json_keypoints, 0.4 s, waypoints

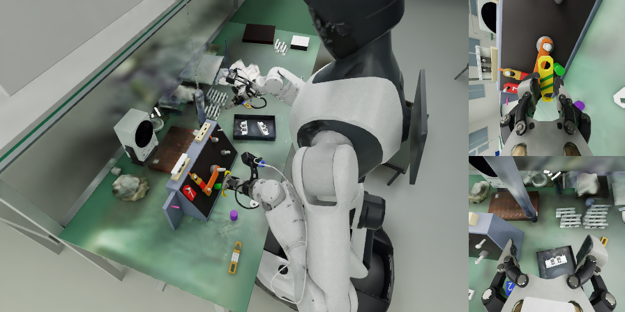R 463 -228 207, 81 16 -56, 17 -98 -3, 120. L 294 146 136, 82 -21 -54, -57 -39 -72, 25. Camera 48 628 995, 26 -56 -79, -91 -41 0
{"right": {"points": [366.1, -247.4, 274.9, 451.4, -159.2, 209.7, 475.3, -297.2, 204.9]}, "left": {"points": [196.4, 170.9, 201.2, 281.3, 137.2, 120.1, 307.4, 154.8, 152.9]}}

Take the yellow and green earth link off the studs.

{"left": {"points": [209.9, 275.4, 220.8, 261.0, 240.1, 117.6, 277.5, 248.7, 124.8]}}
